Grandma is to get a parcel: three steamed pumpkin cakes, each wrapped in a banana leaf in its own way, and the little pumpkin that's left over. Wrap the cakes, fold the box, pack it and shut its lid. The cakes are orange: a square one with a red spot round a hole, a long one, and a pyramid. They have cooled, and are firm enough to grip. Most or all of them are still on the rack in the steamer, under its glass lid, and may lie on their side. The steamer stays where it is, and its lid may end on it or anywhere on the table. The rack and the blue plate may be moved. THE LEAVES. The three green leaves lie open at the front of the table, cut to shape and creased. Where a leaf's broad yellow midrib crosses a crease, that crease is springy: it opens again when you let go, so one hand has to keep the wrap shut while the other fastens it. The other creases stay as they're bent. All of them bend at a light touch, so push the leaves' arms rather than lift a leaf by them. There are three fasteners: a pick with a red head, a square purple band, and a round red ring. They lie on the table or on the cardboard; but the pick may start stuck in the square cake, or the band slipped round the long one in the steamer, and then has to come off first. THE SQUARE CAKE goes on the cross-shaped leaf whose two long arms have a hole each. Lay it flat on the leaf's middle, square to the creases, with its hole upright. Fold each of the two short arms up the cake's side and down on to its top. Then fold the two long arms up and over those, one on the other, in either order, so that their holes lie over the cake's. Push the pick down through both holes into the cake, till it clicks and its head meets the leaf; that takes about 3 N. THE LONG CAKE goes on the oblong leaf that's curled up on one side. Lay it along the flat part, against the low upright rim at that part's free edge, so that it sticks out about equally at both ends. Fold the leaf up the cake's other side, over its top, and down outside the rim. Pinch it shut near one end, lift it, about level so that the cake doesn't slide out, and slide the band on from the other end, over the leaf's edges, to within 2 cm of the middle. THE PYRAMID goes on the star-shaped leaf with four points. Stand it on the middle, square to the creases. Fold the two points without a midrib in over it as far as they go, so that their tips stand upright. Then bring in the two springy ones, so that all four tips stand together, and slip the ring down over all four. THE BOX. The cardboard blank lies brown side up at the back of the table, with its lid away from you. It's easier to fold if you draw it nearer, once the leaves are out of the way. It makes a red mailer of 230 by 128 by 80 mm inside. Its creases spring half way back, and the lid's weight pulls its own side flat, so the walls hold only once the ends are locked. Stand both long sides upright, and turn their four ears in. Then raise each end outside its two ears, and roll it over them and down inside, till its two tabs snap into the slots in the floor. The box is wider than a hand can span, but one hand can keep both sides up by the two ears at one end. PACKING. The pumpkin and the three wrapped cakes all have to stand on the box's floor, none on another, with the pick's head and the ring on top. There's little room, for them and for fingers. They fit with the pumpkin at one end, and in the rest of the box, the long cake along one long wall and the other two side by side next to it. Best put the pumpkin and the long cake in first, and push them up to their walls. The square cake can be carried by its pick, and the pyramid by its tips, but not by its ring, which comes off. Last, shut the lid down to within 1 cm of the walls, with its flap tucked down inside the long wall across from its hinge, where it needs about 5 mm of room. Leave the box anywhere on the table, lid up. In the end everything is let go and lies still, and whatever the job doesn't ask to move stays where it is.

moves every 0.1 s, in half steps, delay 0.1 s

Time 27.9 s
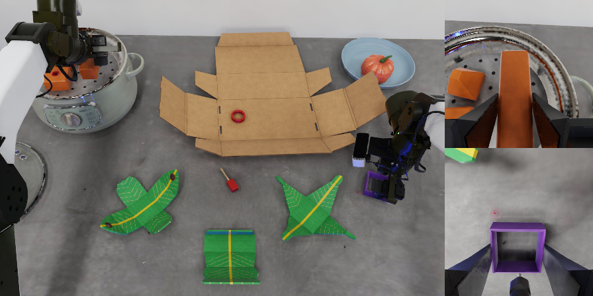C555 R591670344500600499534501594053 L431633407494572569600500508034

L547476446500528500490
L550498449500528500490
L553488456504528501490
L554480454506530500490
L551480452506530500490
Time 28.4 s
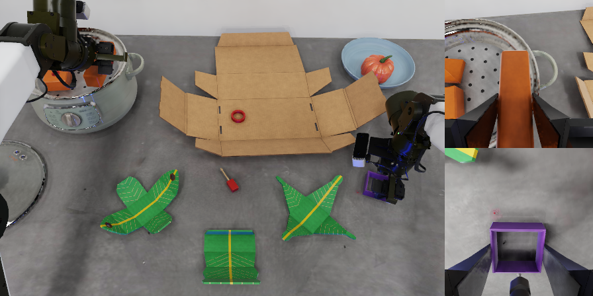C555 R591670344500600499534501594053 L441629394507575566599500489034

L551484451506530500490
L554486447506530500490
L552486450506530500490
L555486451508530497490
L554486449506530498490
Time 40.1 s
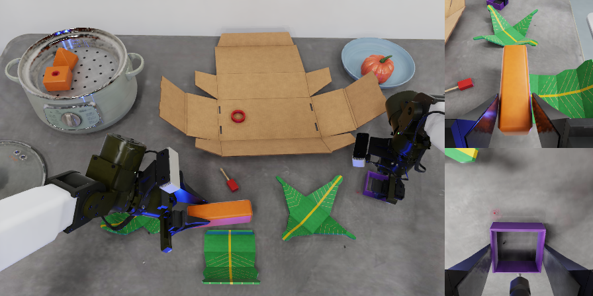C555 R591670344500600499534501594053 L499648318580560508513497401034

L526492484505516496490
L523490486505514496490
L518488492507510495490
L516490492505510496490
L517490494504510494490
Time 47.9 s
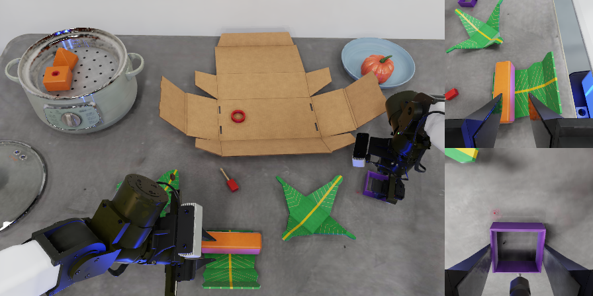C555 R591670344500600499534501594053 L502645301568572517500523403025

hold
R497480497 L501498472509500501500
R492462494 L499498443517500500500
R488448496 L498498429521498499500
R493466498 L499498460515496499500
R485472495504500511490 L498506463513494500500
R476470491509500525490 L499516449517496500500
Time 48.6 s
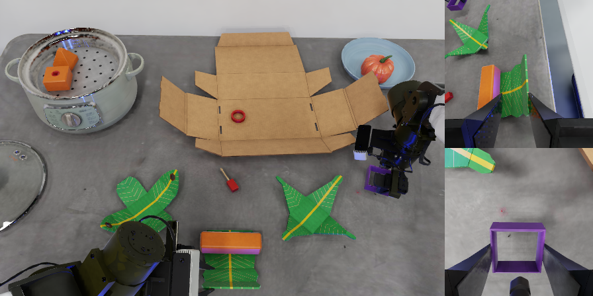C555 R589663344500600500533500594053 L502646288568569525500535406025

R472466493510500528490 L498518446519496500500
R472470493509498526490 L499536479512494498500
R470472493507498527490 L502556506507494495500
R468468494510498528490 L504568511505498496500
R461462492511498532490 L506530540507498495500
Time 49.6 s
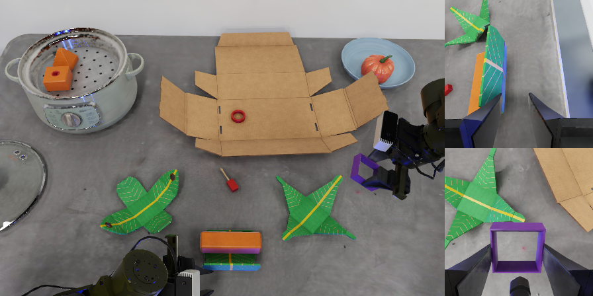C555 R574648340456589514533501594053 L501658294566565538503548412028

R465472497512498528490 L503494545515504499505
R456470494514500535490 L504496560516504498505
R444464492517500543490 L502498567512502498512
R442464493517500543490 L504496560506504498510
R442468493517500543490 L503498544487504498519
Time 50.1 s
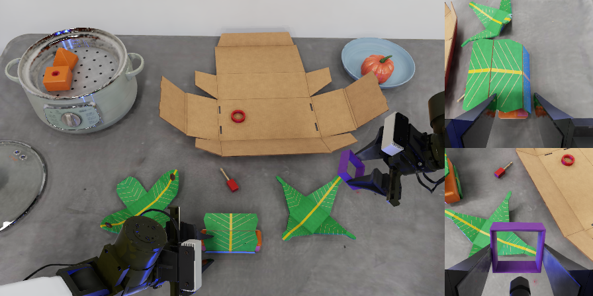C555 R564642337435572522533501594053 L501658308566561543502555417040

R440472493518500545490 L502500531470504500514
R439474494518500545490 L501512508466504501500
R439476494518498545490 L498520494468504500500
R438476492518498545490 L497524491471502502495
R440474493517500543490 L495522493473500501495
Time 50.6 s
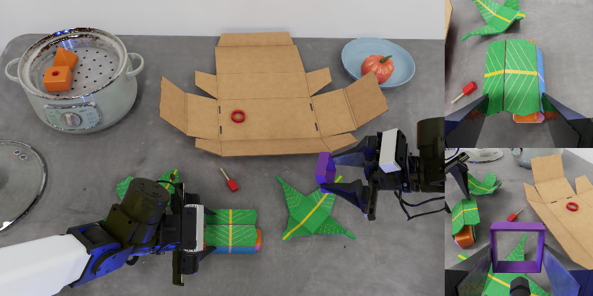C555 R550639334415544529533501594053 L502659314568567530502540408055

R462476501514500527490 L497518491480502503500
R469474502515500524490 L495516491489500504500
R467482497513502525490 L495514491493500505500
R465480495511500526490 L495514491495500504500
R477480502510500518490 L495514491495500504500
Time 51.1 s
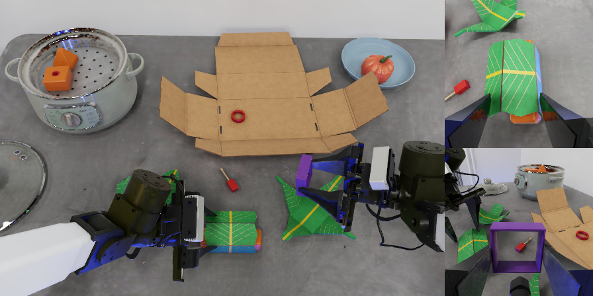C555 R540637332407521532533501594053 L502659314568569525502532405052

R491486503505500509490 L495520493480500503500
R499492503 L495528493465502504500
L493526492472502504500
L490528489474500505500
L491532486470500506500
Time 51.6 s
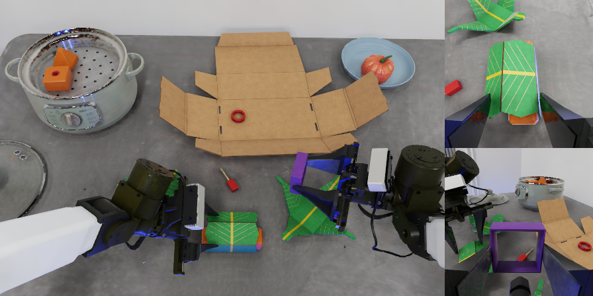C555 R538635332406515532532500595053 L503660315570570514501520402052

L489536487467500507500
L488532485475500509500
L488528485486498509500
L487526486493498511500
L487526488493498511500
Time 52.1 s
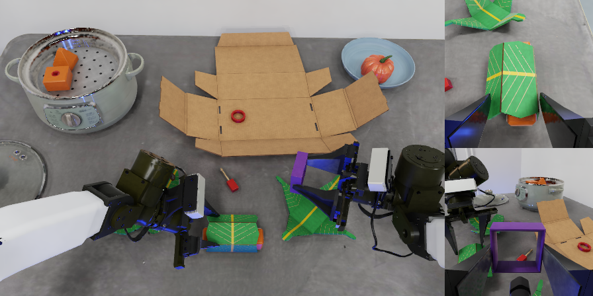C555 R538635332406514532533500595053 L504661315571570505500507400052

L487528486491500512490
L488528483489500510490
L487528486491498510460
L486526490493498511460
L487526492495498510460
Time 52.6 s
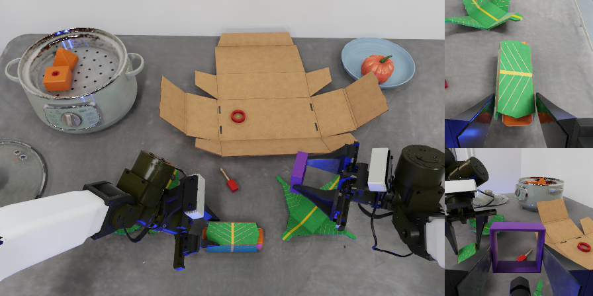C555 R538635332406514532533500595053 L504661314571570503500504400043

L487526492495498510460
L487526492495498510460
L486524490495498510490
L486520490495498510490
L487522492495498510490
L487524492495498510490
L486524490495498510490
L486524490495498510490
L487524492495498510490
L487522492495498510490
L487524492495498510490
L487524492493498511490
L487524492493498511514
L486524490495498510509
L486524490495498510506
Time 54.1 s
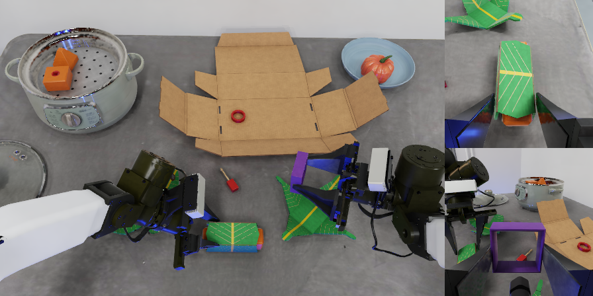C555 R538635332406514532533500595053 L504661314571570502500503400051

L487522492495498510500
L485524495496498512500
L485522495498498511500
L485526495498498511500
L485528495498498511500
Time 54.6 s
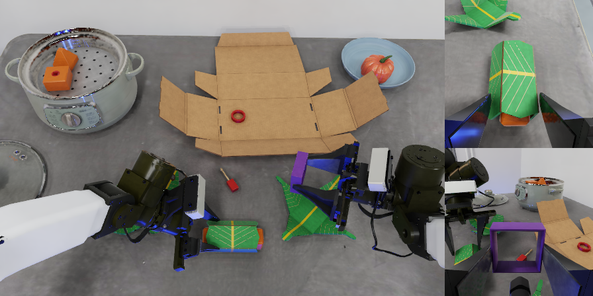C555 R538635332406514532533500595053 L504661313571570501500502400051

L486528496498498511500
L486526496498498511500
L486524496498498511500
L486524496498498511500
L486526496500498511460
L486526496500498511460
L485526501500496513460
L485526501500496513460
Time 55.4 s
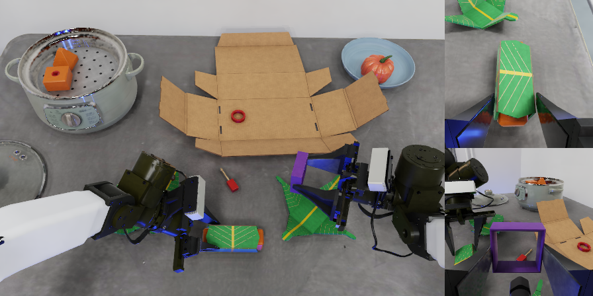C555 R538635332406514532533500595053 L504661312572570500499501400043

L485526501500496513460
L485522501500496513490
L485520501500496513490
L485522499500496513490
L485522499500496513490
L485522501500496511490
L485524501498496511490
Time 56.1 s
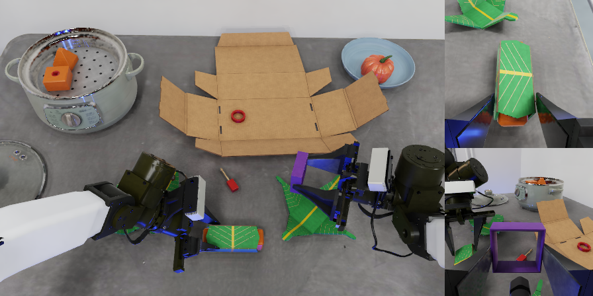C555 R538635332406514532533500595053 L504661312571570500499501400043

L485522501498496511490
L485522501500496511490
L485522499500496511490
L485522501500496511490
L485522501500496511490
L485522501500496511490
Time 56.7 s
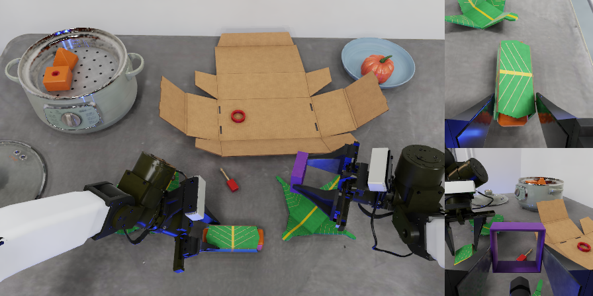C555 R538635332406514532533500595053 L504661312571570500499501400043

L485522501498496511514
L485522501498496511509
L485522499500496511506
L484522497500496511500
L485522499498496511500
L485520501498496511500
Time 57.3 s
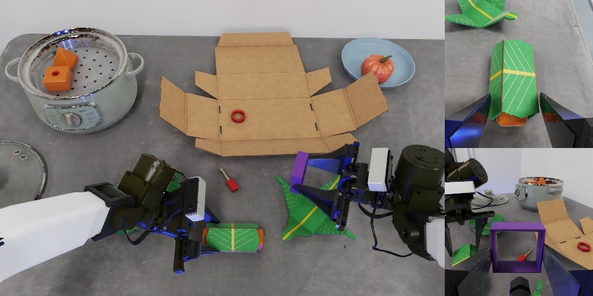C555 R538635332406514532533500595053 L504662312571570500499501400052

L485526501500496511500
L485532501500496511500
L486532503500496511500
L485528505502496512500
L484526508502496512500
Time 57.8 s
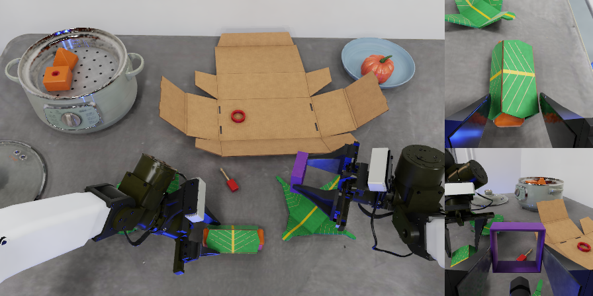C555 R538635332406514532533500595053 L504662312572570499499500400052

L484526508502494512500
L493512498
L497504497499500503460
L497504497499502503460
L497504497498502501460
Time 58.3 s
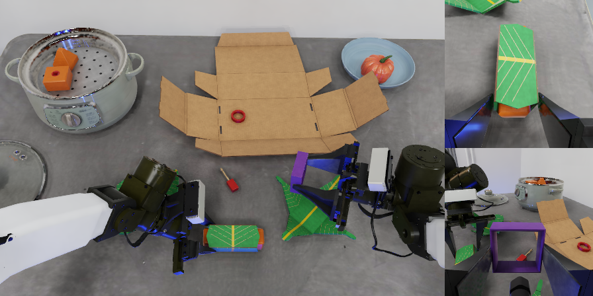C555 R538635332406514532533500595053 L502666313568574502502501400046

L499504496498500501460
L499504496498500501460
L499502496
L499498496
L499500496
L499500496
hold
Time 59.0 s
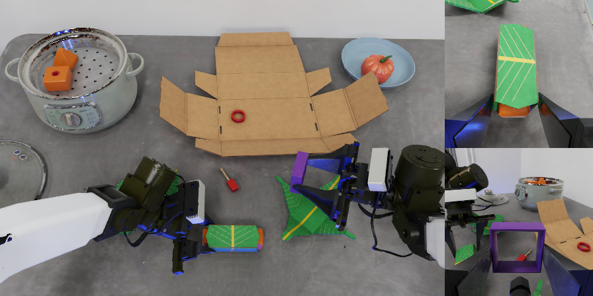C555 R538635332406514532533500595053 L502666313567574502502501400046

L499500496
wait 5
L501500502
L502500506
L504498511
L505498513502502499490
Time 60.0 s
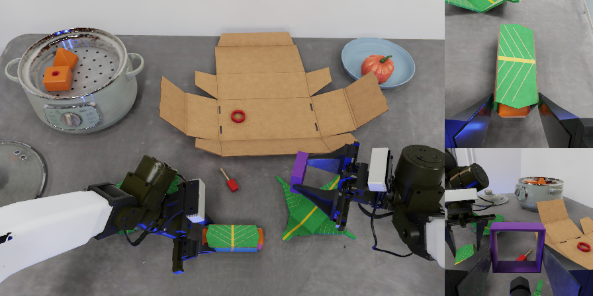C555 R538635332406514532533500595053 L502666314567574501502500400046

L505498513
L505498513
L505496515504500501514
L505496515504500501505
L505498515506500500500
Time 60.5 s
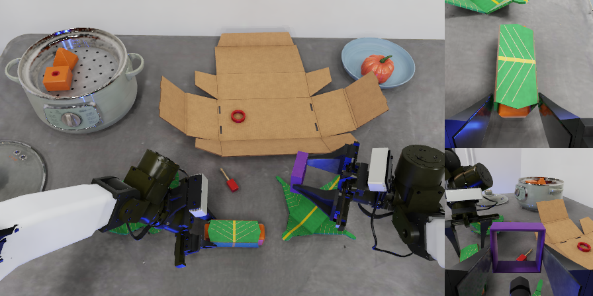C555 R538635332406514532533500595053 L503665316567574502501502400053

L500504513509500501500
L500504511509500501500
L501504508506500500500
L500502506
L500502506
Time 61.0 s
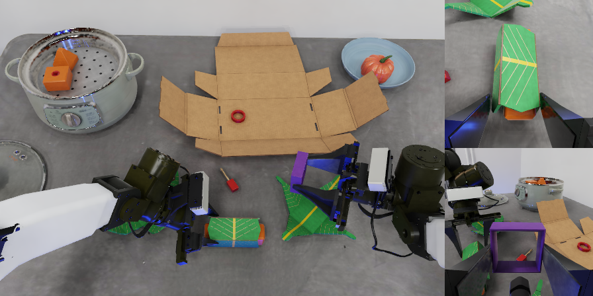C555 R538635332406514532533500595053 L503665317567574504501504400051

L500502506
L500502506
L500502506
L499502504
L499502503
hold
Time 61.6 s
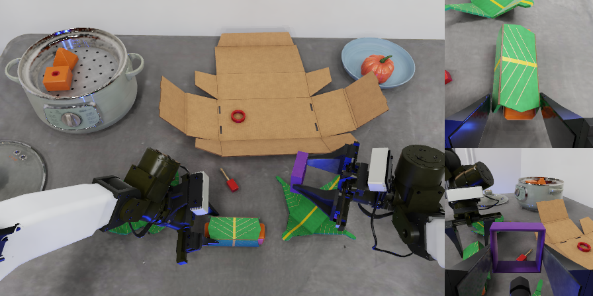C555 R538635332406514532533500595053 L503665318567574504501505400051

hold
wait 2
L501506502494500502500
L506510500485502501500
L506510498484502502500
L502512493489502500500
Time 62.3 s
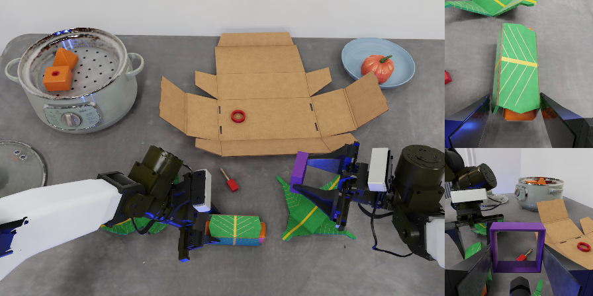C555 R538635332406514532533500595053 L504666319567575502501502400051

L501512491
L502510493
L502504495
L502500495
L502498495
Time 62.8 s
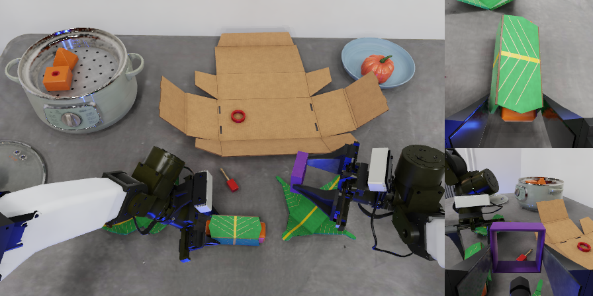C555 R538635332406514532533500595053 L504668318566575500500500400051

L502498493
L502498495
L502498495
L502498495
L502498495
L502498495
L502498495
L501498496
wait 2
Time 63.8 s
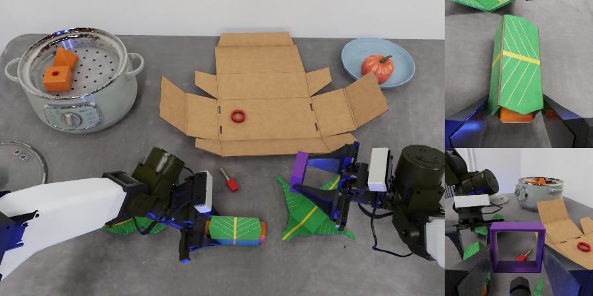C555 R538635332406514532533500595053 L504668318567574499500499400051

hold
hold
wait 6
L503492501515500501500
L503484501528500501500
L506478506538498499500
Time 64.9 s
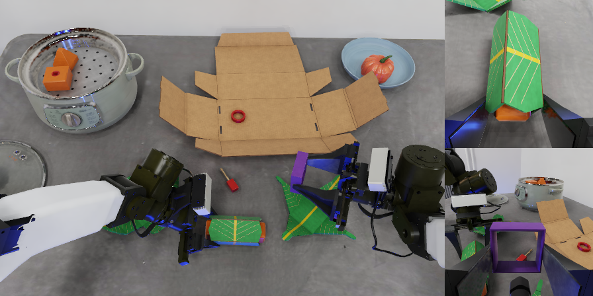C555 R538635332406514532533500595053 L504668317567575501500502400051

L506478511540498499500
L506480511540498499500
L504480511540500501500
L505478509540500501500
L505478509540498499500
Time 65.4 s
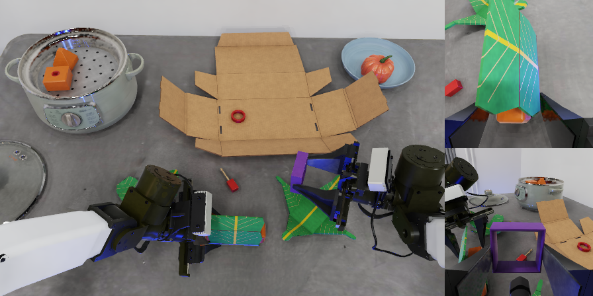C555 R538635332406514532533500595053 L504663317567570524499533406051

L503484509527498499500
L504488511515498499500
L504496511496498499500
L503502508478498499500
L501506504470500500500
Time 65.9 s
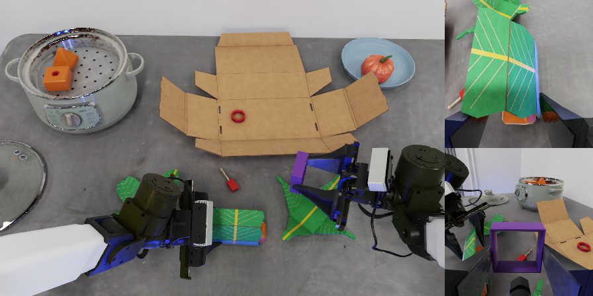C555 R538635332406514532533500595053 L505662318567569529499540408051

L499512498466500499500
L499516496464500500500
L499518496464500500500
L501518496468500500500
L501518496471500502500
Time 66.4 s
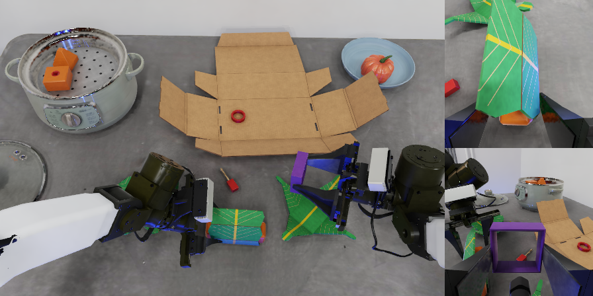C555 R538635332406514532533500595053 L505665318567574508499512401051

L501514496477500500500
L499508496485500501500
L499504498494500500500
hold
hold
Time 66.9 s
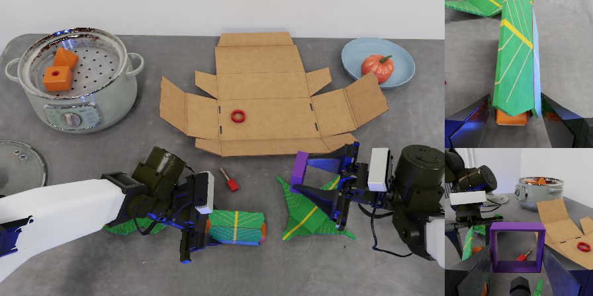C555 R538635332406514532533500595053 L505666317567574500499502400051

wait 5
L481478500
L460456499
L452448485506500500493
L457456468511502500493
L474478443520502502485
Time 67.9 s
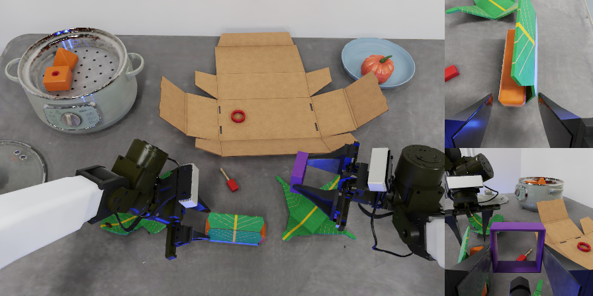C555 R538635332406514532533500595053 L498659316568574503501503400046

L487496433527502503489
L497502436530500502494
L501500442530498500490
L502502440532496500491
L503502442529496498495
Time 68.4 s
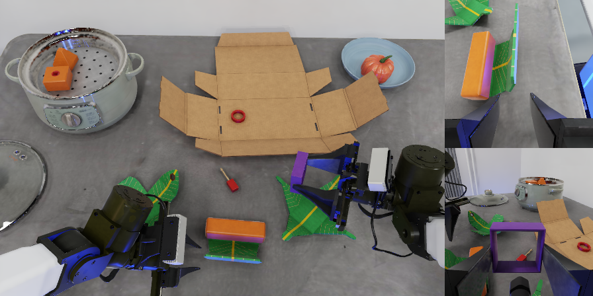C555 R538635332406514532533500595053 L495658299567572516498524403027

L518506449527496499500
L534512452525496498500
L534510465522494497500
L532494514518492496500
L536484555516494497500
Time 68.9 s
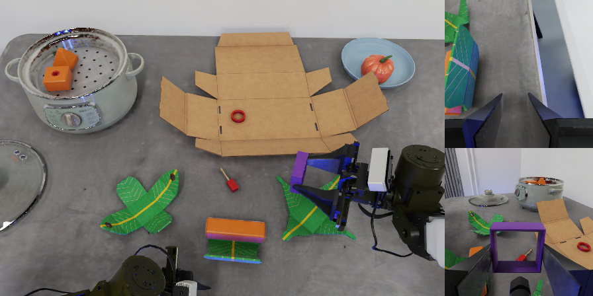C555 R538635332406514532533500595053 L501662287567568529497541409025

L526482576520496497505
L511484579523500498505
L503488556518502498500
L504490554521502499507
L504496566525502500506
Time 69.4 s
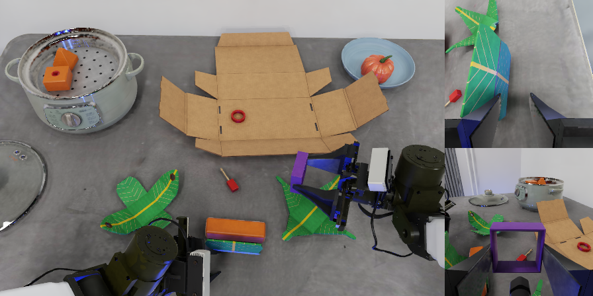C555 R538635332406514532533500595053 L504660303567564539500552414032

L503494552521500499500
L503492545514502497510
L503494550509502497509
L501496540508500497505
L501498527489500500514
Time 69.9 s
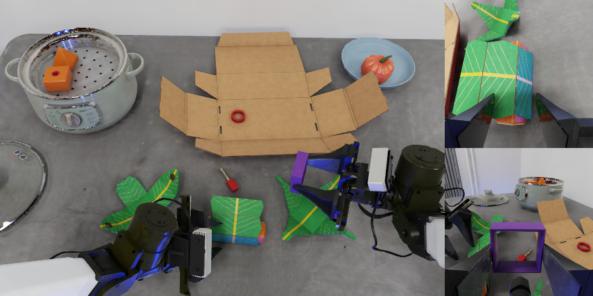C555 R538635332406514532533500595053 L505661314567560544500559420043

L502498525470502500513
L498502513475500500507
L496510495486502503500
L497512492484500503500
L497512499475500502500
